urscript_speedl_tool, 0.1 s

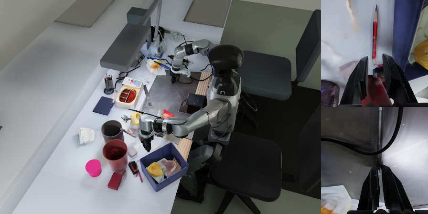R 74 1113 1165, -13 99 3, -10 2 -100, 4. L -68 1070 657, 1 97 -25, 39 -24 -89, 18. Camera 1125, 0 76 65, 100 0 0

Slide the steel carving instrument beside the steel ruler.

speedl(in_tool([-0.019, 0.009, 0.002, 0.02, -0.02, 0.07]), a=5) # right
rq_move(255) # right
speedl(in_tool([0.000, 0.000, 0.000, 0.00, 0.00, 0.00]), a=5) # left
rq_move(203) # left
